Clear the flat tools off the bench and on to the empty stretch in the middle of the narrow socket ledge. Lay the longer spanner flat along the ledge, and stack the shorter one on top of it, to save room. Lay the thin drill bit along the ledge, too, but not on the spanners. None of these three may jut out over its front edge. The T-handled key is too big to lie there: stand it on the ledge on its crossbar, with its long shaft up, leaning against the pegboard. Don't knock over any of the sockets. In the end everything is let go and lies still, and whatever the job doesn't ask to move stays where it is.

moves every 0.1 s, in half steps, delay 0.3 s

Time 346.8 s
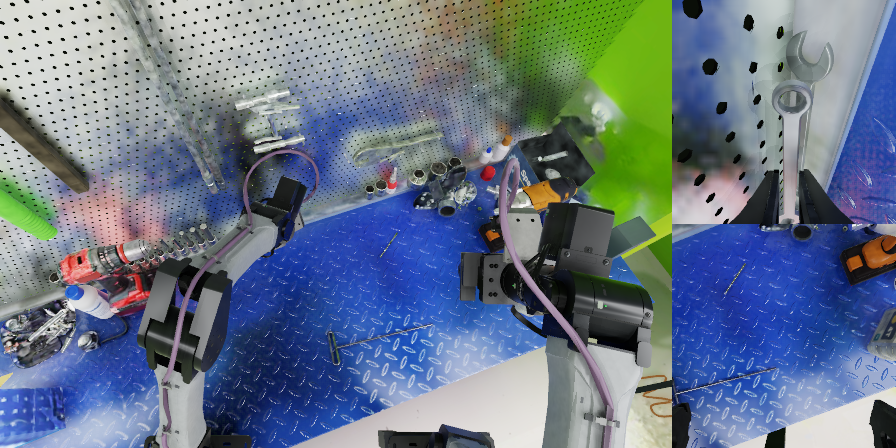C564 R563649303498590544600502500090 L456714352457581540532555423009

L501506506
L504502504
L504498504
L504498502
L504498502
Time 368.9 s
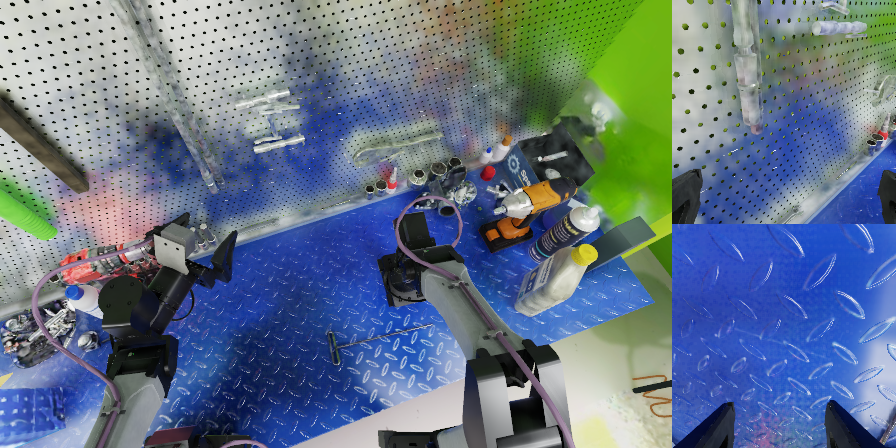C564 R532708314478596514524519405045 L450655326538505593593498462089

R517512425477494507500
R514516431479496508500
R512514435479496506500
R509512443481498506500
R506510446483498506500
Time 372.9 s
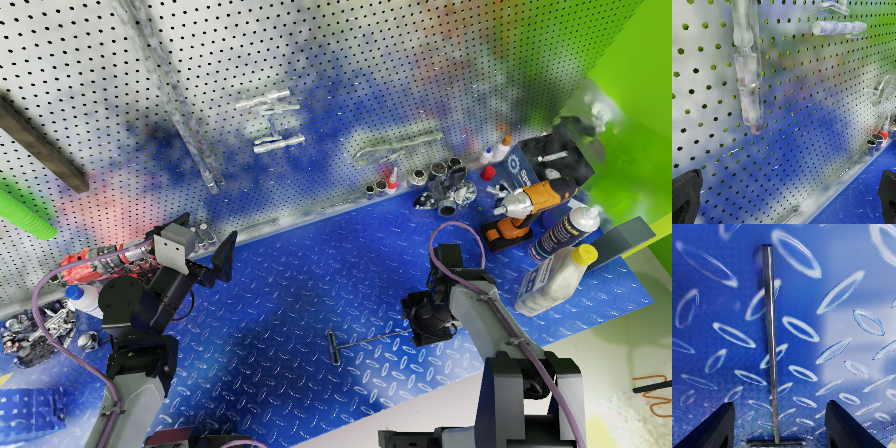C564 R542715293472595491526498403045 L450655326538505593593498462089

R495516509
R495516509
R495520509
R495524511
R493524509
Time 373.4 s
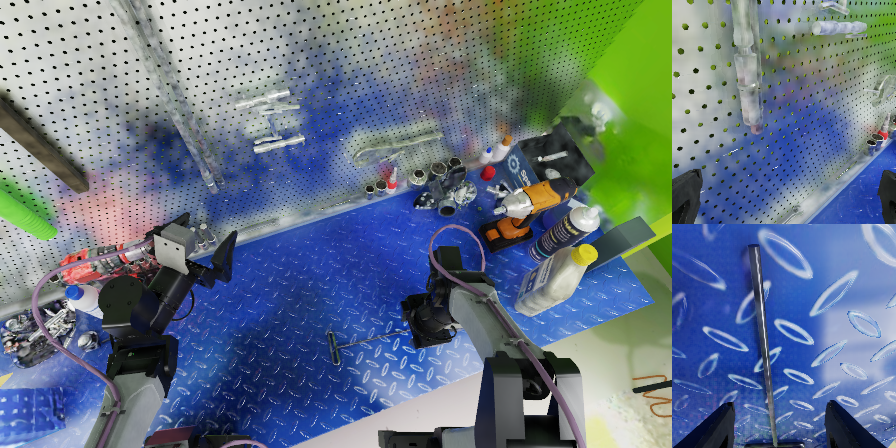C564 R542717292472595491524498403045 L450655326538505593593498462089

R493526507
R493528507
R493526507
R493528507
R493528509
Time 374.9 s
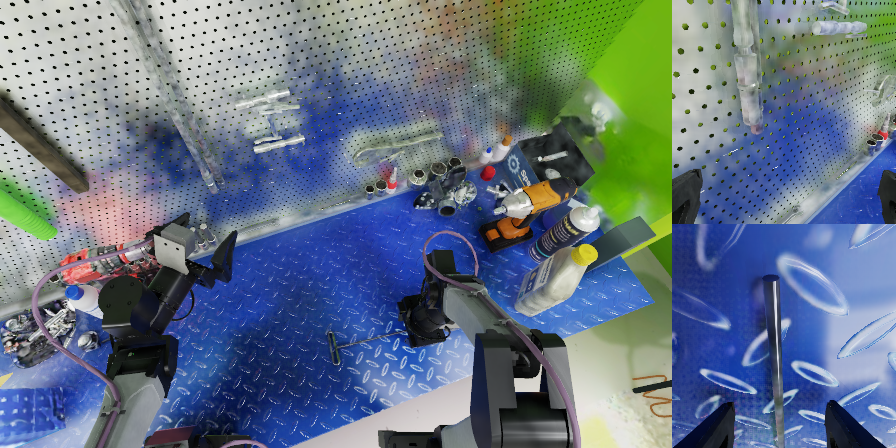C564 R541725294471595492524499403045 L450655326538505593593498462089

R500500500500500500500
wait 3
R498502500500498500460
R498502500500500500460
R498502500500500500476
R498502500500500500495
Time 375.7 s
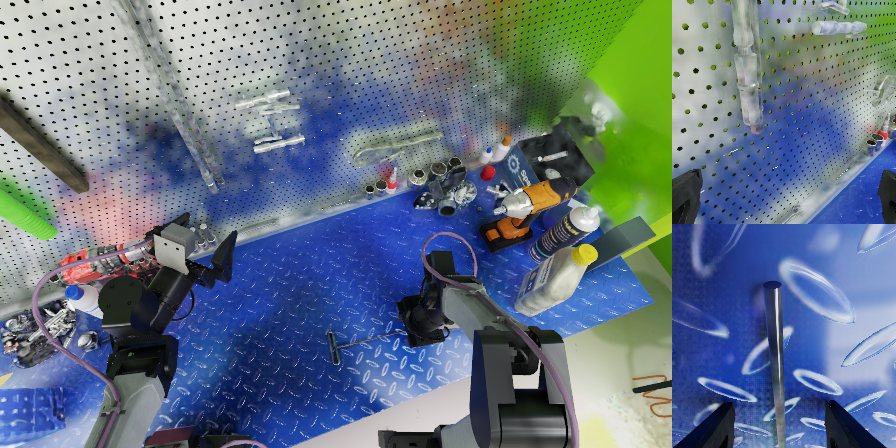C564 R541725294471595492524499403024 L450655326538505593593498462089

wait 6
R495478505512488501496
R491454511524478503496
R479434522536468504496
R470426529542462503496
R464432530540458503496
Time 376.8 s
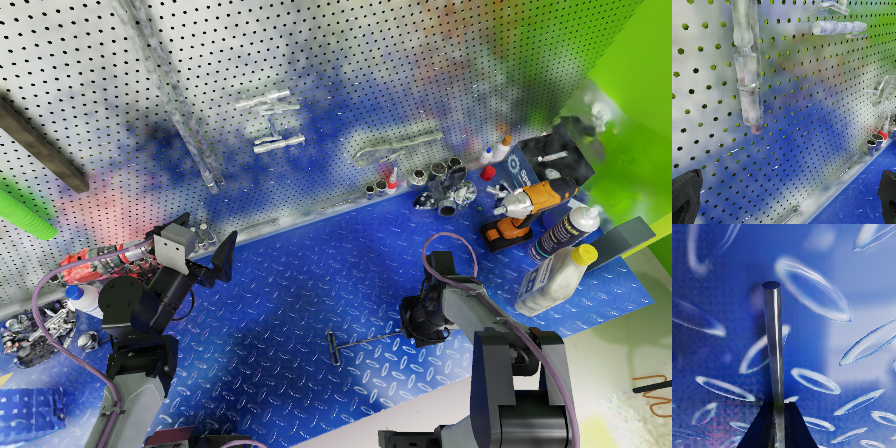C564 R541723294471596494526502403005 L450655326538505593593498462089

R462440530538458500496
R460444536538458498496
R457440543542460499496
R455436555547460497496
R456432565551462496496
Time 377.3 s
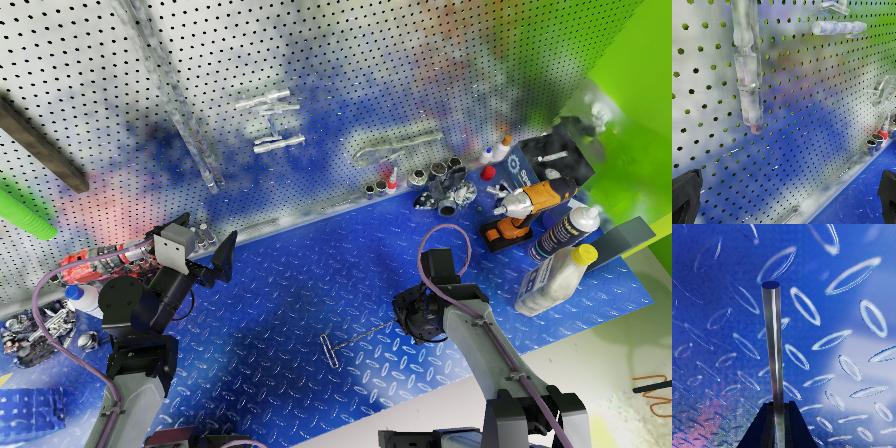C564 R535711298470595510544523413005 L450655326538505593593498462089

R455428575555462492496
R454424581557462491496
R454422583560464489496
R452422585562464489496
R452420585562466487496
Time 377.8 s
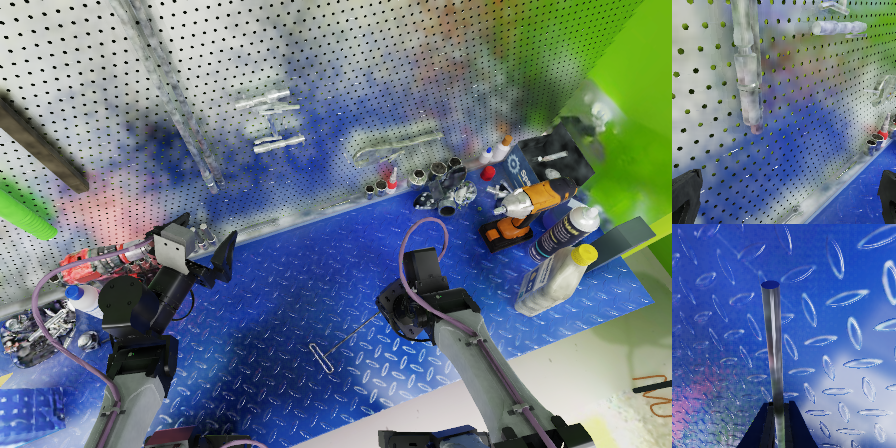C564 R526703302467592522563538432005 L450655326538505593593498462089

R450418587564466487496
R449414591564468485496
R449412593566468486496
R447412594566470484496
R447414594567470482496
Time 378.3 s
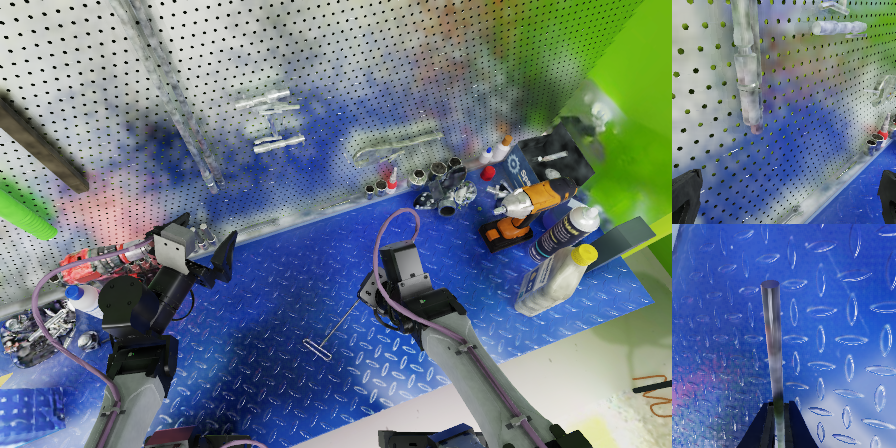C564 R518696310466587537578548459005 L450655326538505593593498462089

R445418594565472479496
R445418594565474479496
R445418594565476477496
R443414594567476478496
R443412596567478478496
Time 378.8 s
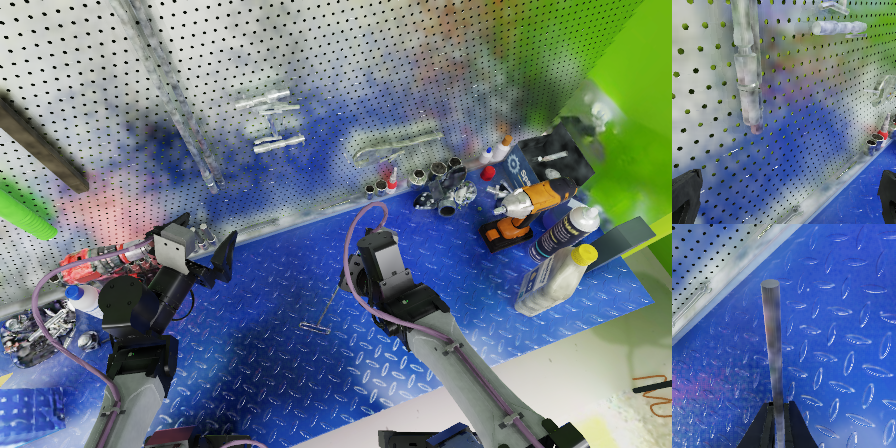C564 R507687321466576555589545493005 L450655326538505593593498462089

R443410596567478478496
R443408596569480476496
R441408594569482476496
R441408594569482476496
R441408594569484476496
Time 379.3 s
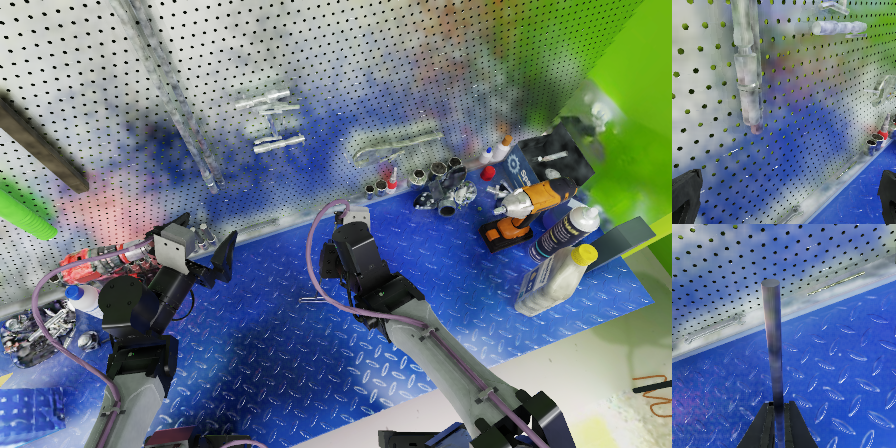C564 R499682330466566567594531516005 L450655326538505593593498462089

R440406598567486476496
R441406596565490479496
R453414577554494486496
R462424570541498495496
R469432563530500499496
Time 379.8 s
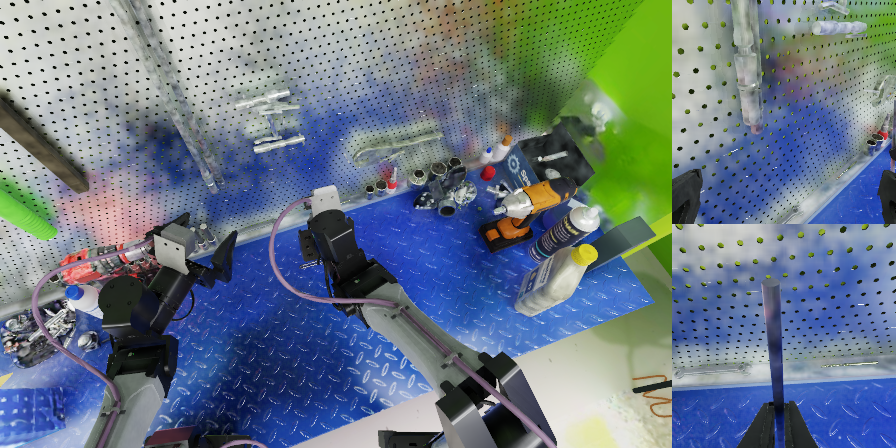C564 R489677343467552579594508534005 L450655326538505593593498462089

R468436565526500503496
R471444557522502505496
R476454550520502504496
R481458544518502504496
R483462540516502504496
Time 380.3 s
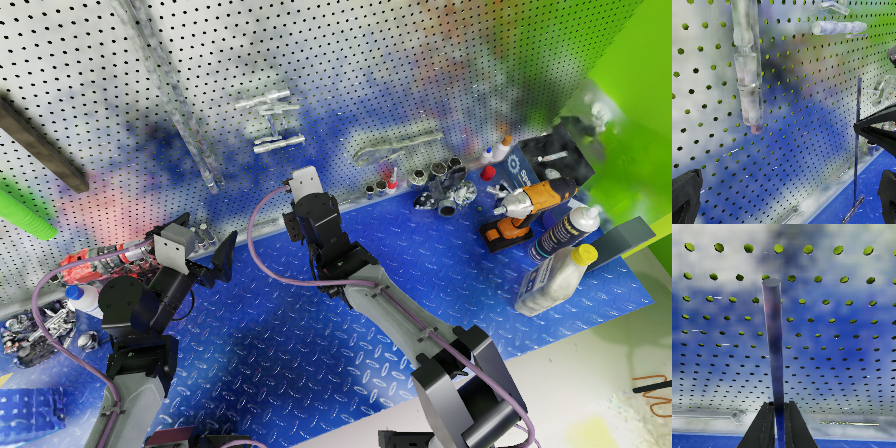C564 R483672352467543584592497538005 L450655326538505593593498462089

R485460541516502504496
R485460541514502504496
R485464539514502504496
R486466533514502504496
R489470527514502504496
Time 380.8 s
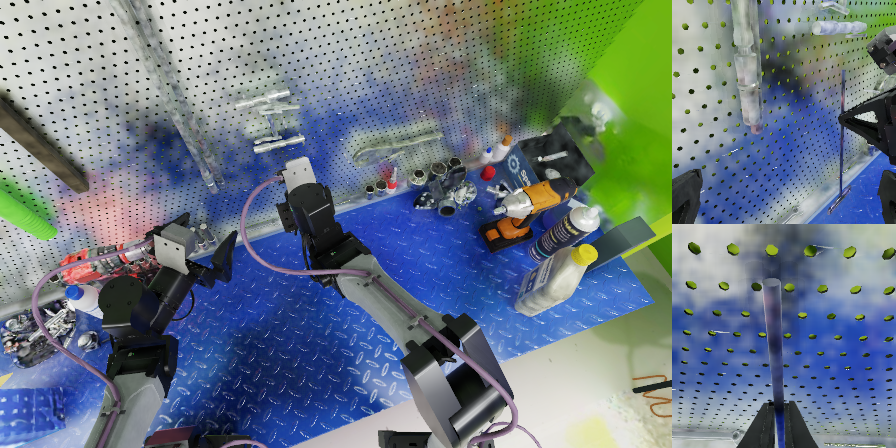C564 R480671357466542584592497538005 L450655326538505593593498462089

R491470523512502503496
R493468523514502504496
R493466523514502504496
R493466523514502504496
R493466523514502504496
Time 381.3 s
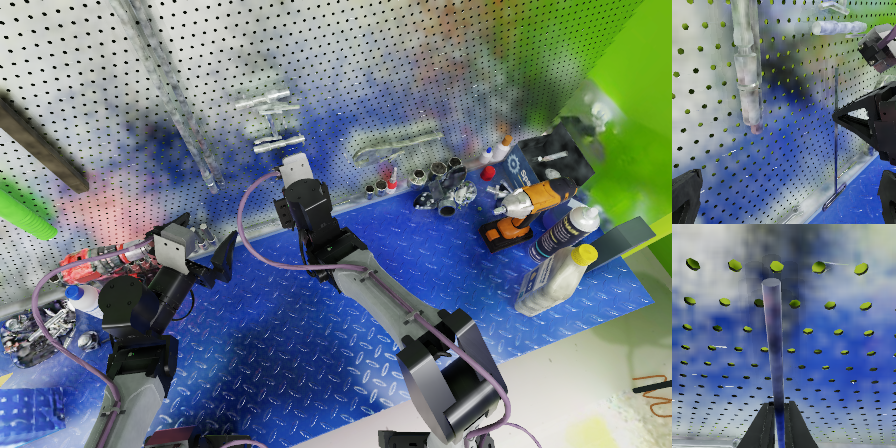C564 R479671358466542584592497538005 L450655326538505593593498462089

R493466523514502504496
R493466523514502504496
R493466523514502504496
R494468519514502504496
R496474514512502503496
R497482508508502503496
R499488506506500503496
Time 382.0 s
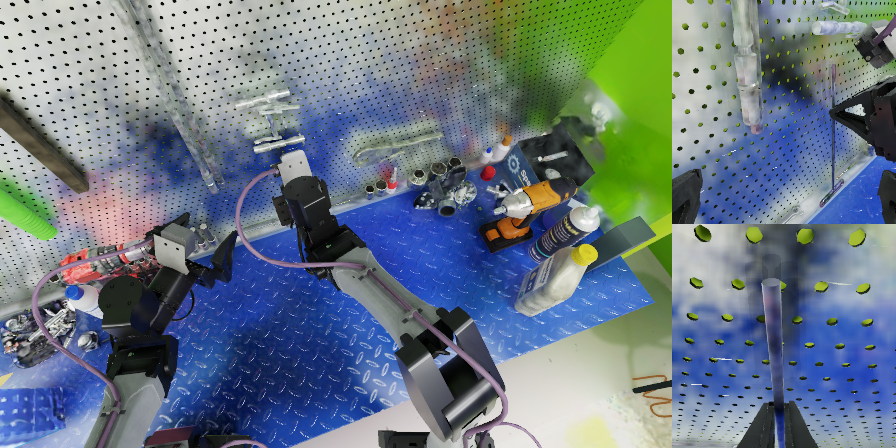C564 R478669360466540585592496538005 L450655326538505593593498462089

R499490506
R499488506
R497490506
R498490504
R498490504
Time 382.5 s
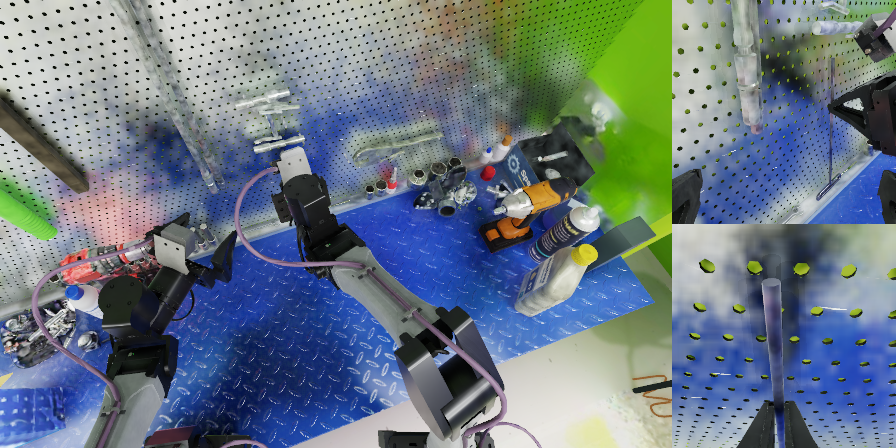C564 R478668360466538586592496538005 L450655326538505593593498462089

R498490504
R497490506
R498490504
R498492504
R500492504
R500494504
R500494504
R498502504
R497508506500500500496
R497516506
R499522506
R499520506498500500496
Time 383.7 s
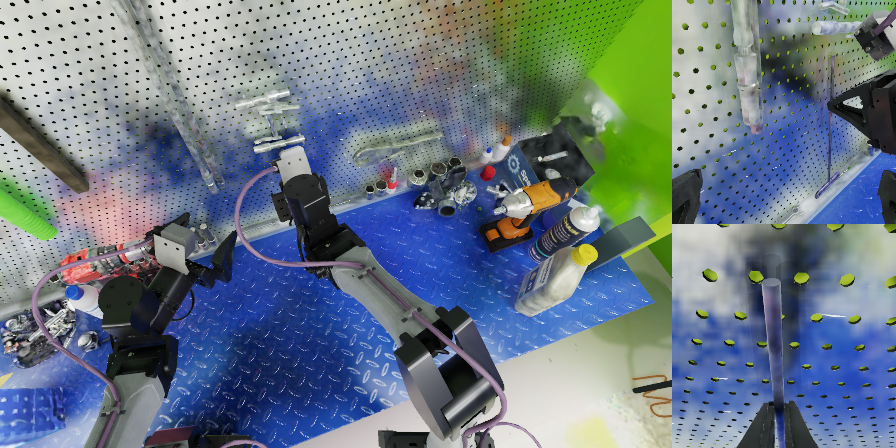C564 R478668360466537586592496538005 L450655326538505593593498462089

R500520504
R500522504
R502522502
R502520502498500500496
R502524500
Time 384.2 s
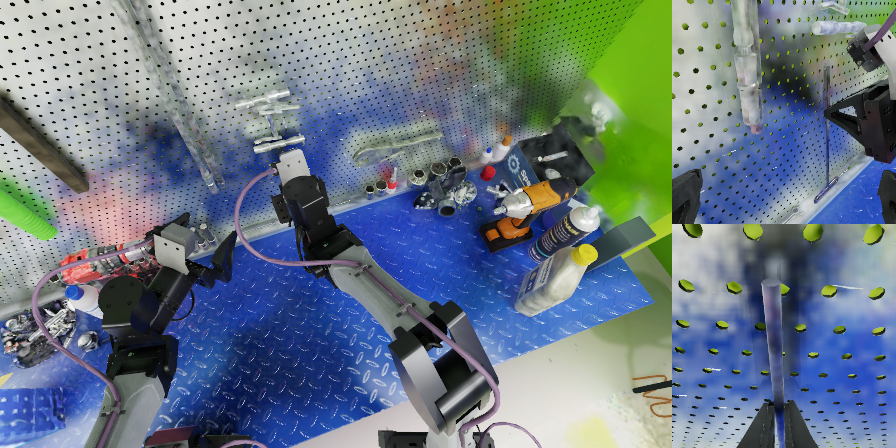C564 R477671361467539586592496538005 L450655326538505593593498462089

R504530498
R504530498
R504532498
R504530498
R504530498494500499496
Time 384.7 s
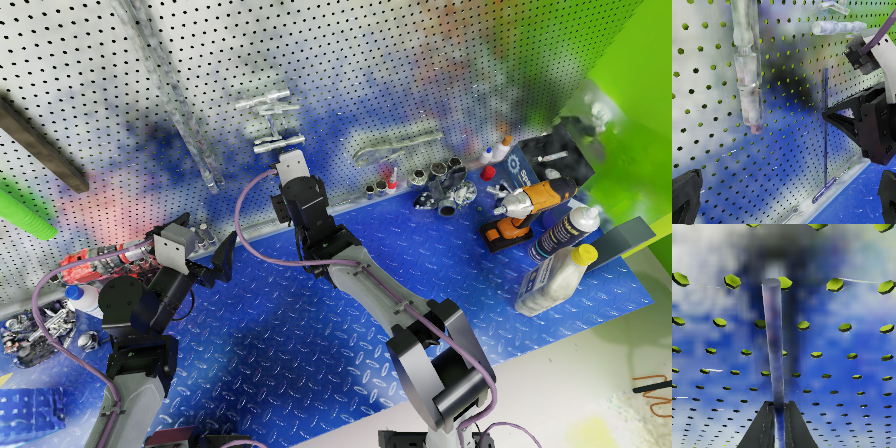C564 R477672362466538586592496538005 L450655326538505593593498462089

R504530498494500497496
R504530498494500497496
R504530498494500497496
R504530498494500497496
R504530498494500497496
R504530498494500499496
R504530498494500497496
R504530498494500497496
R504530498494500497496
R504530498494500497496
R504530498494500497496
R504530498494500497496
R504530496494500497496
R504530496494500497496
R504530496494500497496
R505530495494500497496
R507532493494500497496
R507530493494500499496
R507518495
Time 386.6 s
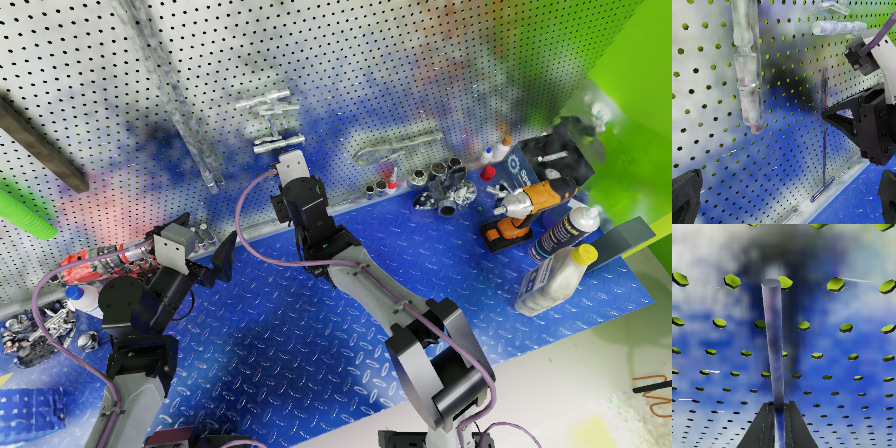C564 R477672362466537586592496538005 L450655326538505593593498462089

R504506498
R502504500
hold
hold
R502502496
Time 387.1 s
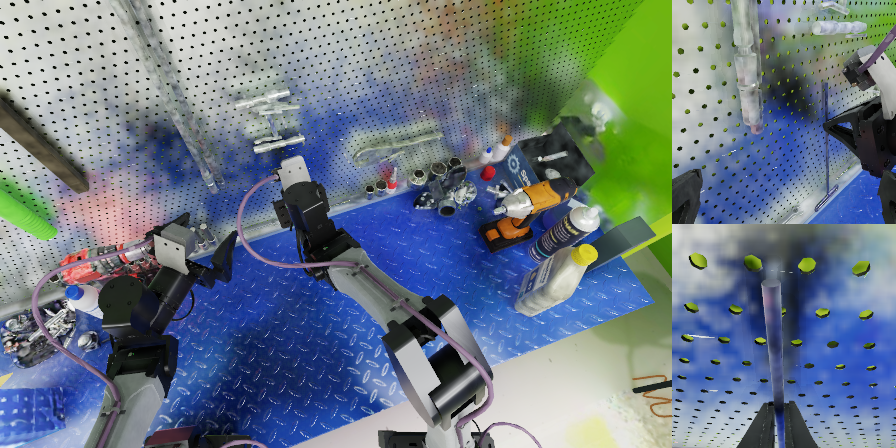C564 R478677361467540585592495538005 L450655326538505593593498462089

R502502496
R502502496
R502502496
R502502496
R502502496
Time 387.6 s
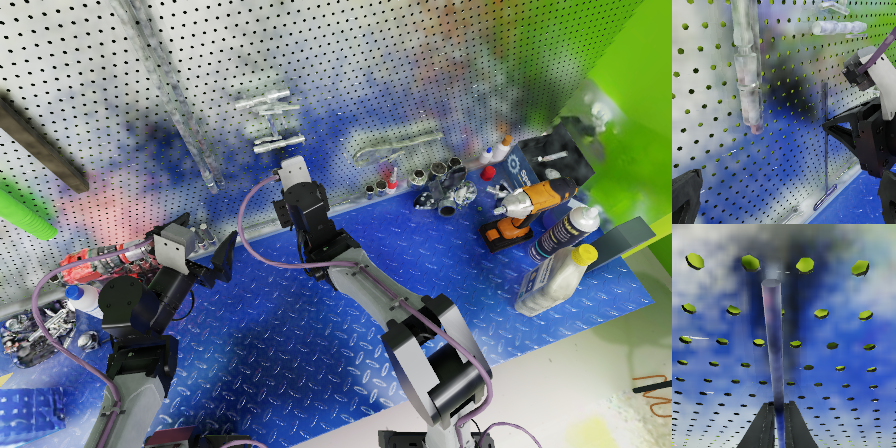C564 R478677361467540586592495538005 L450655326538505593593498462089

R502502496
R500502496
R500502496
hold
hold
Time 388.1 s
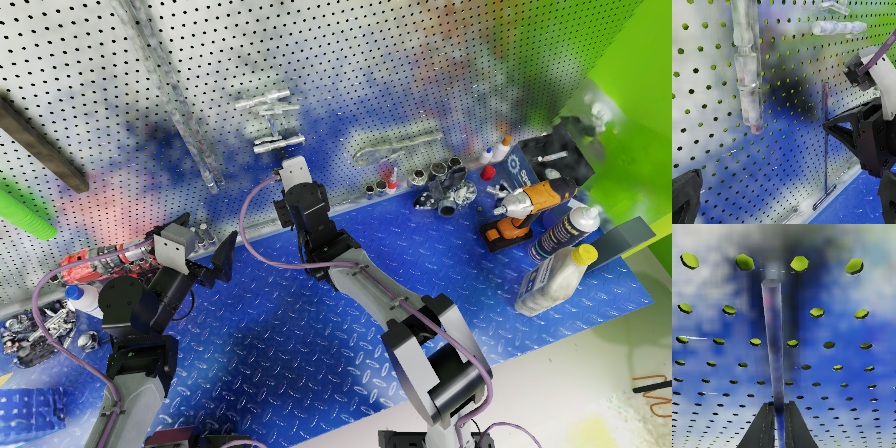C564 R478677361467539586593496538005 L450655326538505593593498462089

R500502496
R500502496
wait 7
R502502498498500498526
R502502498498500498526
R500498500500500498519
R497482506506500503500
R495474509509500505500
R495472509509500505500
R499470494509500505500
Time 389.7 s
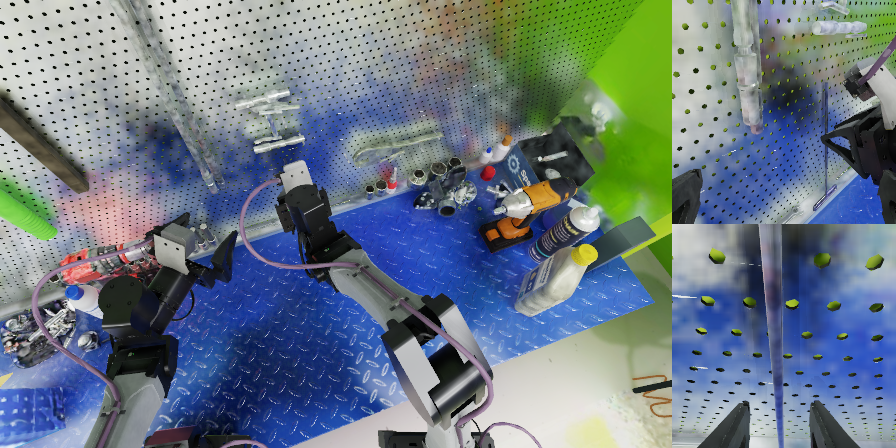C564 R479681360468544584592495538029 L450655326538505593593498462089

R507470479509500505500
R515460453511500505500
R519440442515502508500
R515426443519502510500
R504426466521502512500
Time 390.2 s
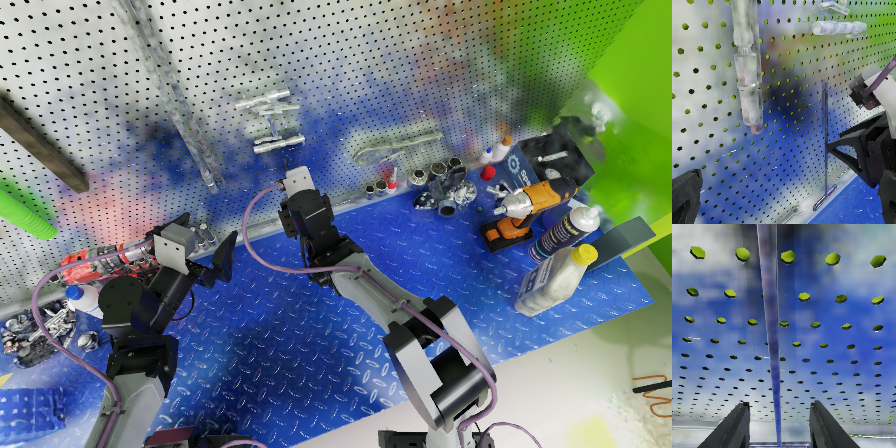C564 R482684355469548582592495538029 L450655326538505593593498462089

R505432478519502512540
R506444483517504510540
R506450481515504510540
R502448484515504510521
R501448490515504510512
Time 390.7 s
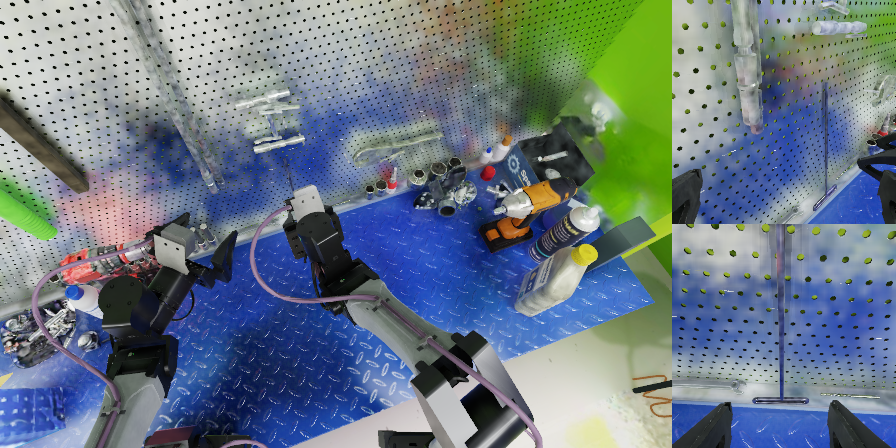C564 R485680344468547582592495539058 L450655326538505593593498462089

R501450494515504508500
R501456494513504508500
R501458494513502508500
R501458494511502507500
R500460496511502507500
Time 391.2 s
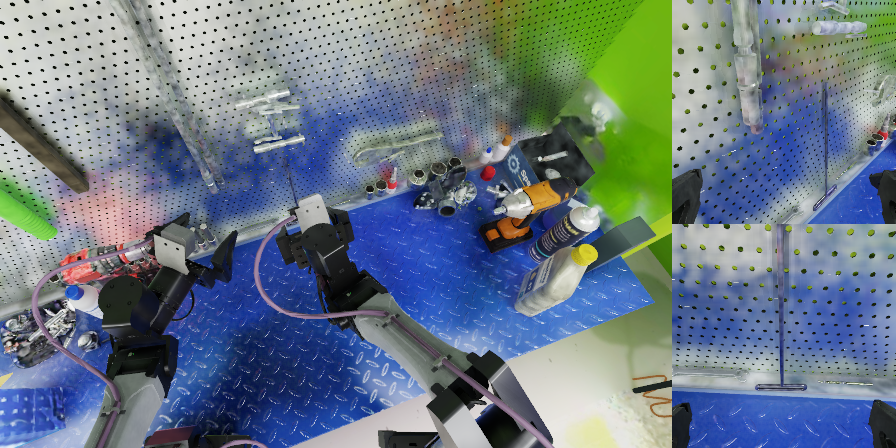C564 R487677339468545583592495539089 L450655326538505593593498462089

R496460500511502507500
R494466503511502505500
R493470507511504505500
R495470507511504505500
R495470509511504505500
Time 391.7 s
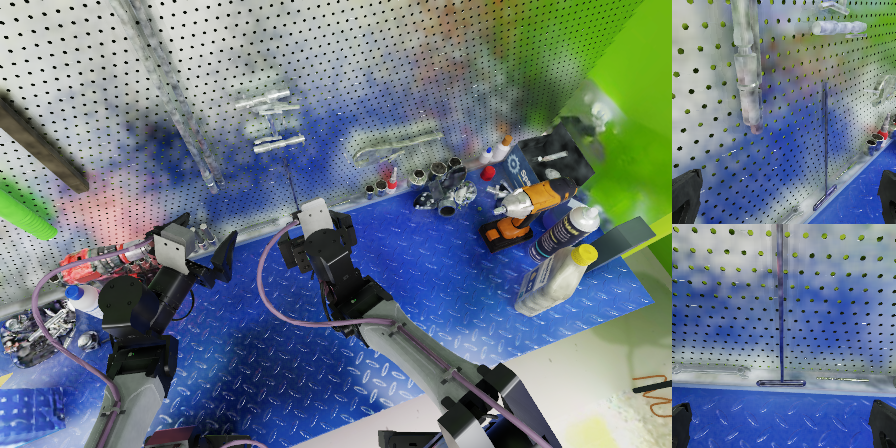C564 R488675337467545583592495539089 L450655326538505593593498462089

R495470509511502505500
R495468509511502507500
R495468509511502507500
R495466509511502507500
R493466511511502507500
R493466511511502507500
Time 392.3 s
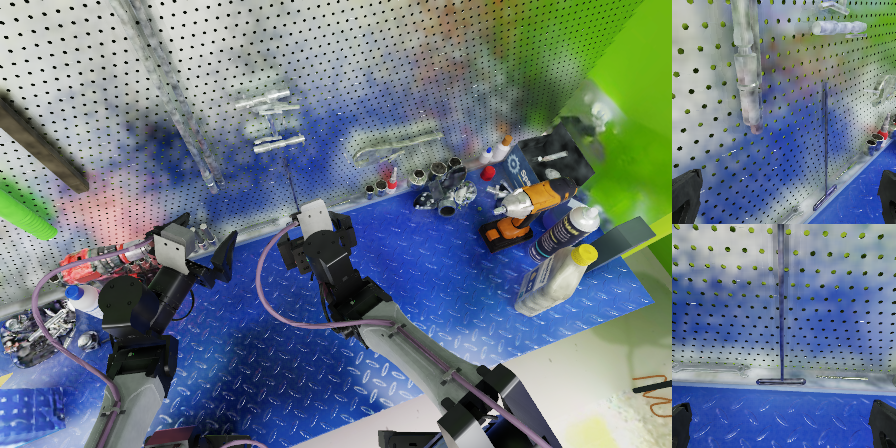C564 R488676337468545583592495539089 L450655326538505593593498462089

R493464511511502507500
R493466511511502507500
R493464511511502507500
R493464511511502507500
R493464511511502507500
R493464511511502507500
R493464511511502507500
R493466511511502507500
R493466509511502507500
R493470509509502505500
R495474507507500505500
R495474507507500505500
R495476507507500505500
R495476507507500505500
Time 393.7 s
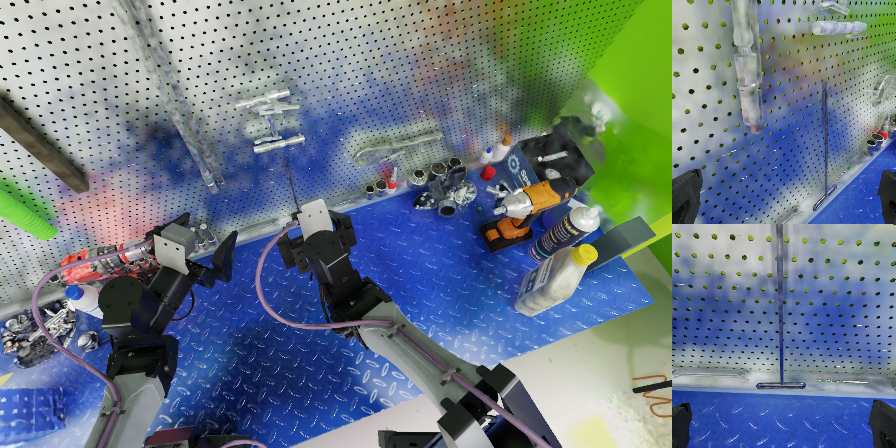C564 R488675337468543584592495538089 L450655326538505593593498462089

R495476507507500505500
R495476507505500505500
R495478507506500503500
R495478505506500503500
R495478505506500503500
R495478505506500503500
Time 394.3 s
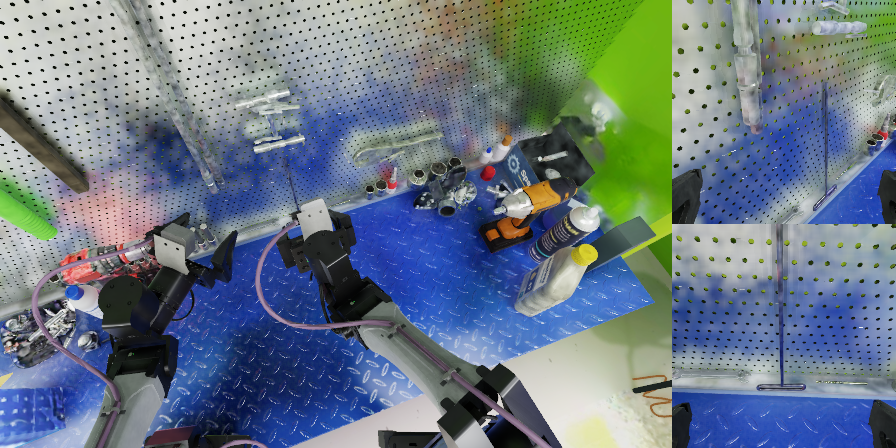C564 R488675337468543584592495538089 L450655326538505593593498462089

R495478507506500503500
R495478505506500503500
R495478505506500503500
R497480506506500503500
R497480506506500503500
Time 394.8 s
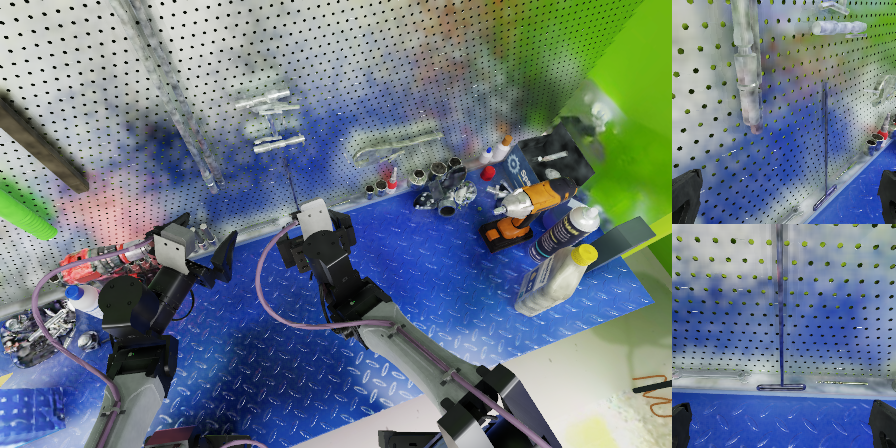C564 R488674337468543584592495538089 L450655326538505593593498462089

R497480506506500503500
R497480506506500503500
R495480505506500503500
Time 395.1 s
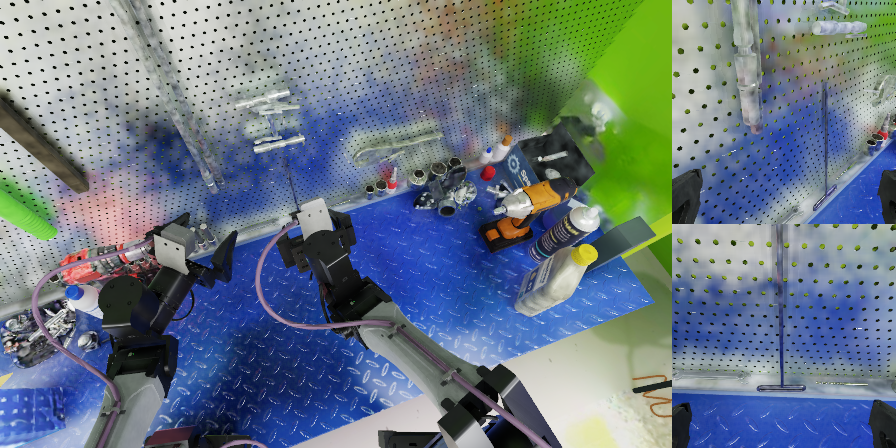C564 R488674337468542585592495538089 L450655326538505593593498462089

done
